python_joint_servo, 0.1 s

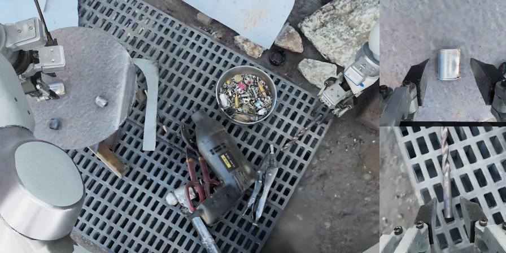R joints -44 50 -8 60 -16 19 -68, 366 -261 25, -10 49 -87, 98 20 0, 29. L joints 145 66 -69 -35 -52 -21 73, 637 270 331, -7 -22 -97, -95 32 0, 46. Camera 167 228 1373, 24 -14 -96, -50 -87 0
right.servo_j([-0.760, 0.875, -0.138, 1.046, -0.272, 0.325, -1.180])
right.gripper.move(0.029)
left.servo_j([2.539, 1.160, -1.198, -0.618, -0.910, -0.359, 1.275])
left.gripper.move(0.046)

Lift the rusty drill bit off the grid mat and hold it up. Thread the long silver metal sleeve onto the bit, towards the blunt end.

right.servo_j([-0.753, 0.885, -0.144, 1.023, -0.281, 0.342, -1.175])
right.gripper.move(0.028)
left.servo_j([2.559, 1.169, -1.200, -0.593, -0.910, -0.376, 1.275])
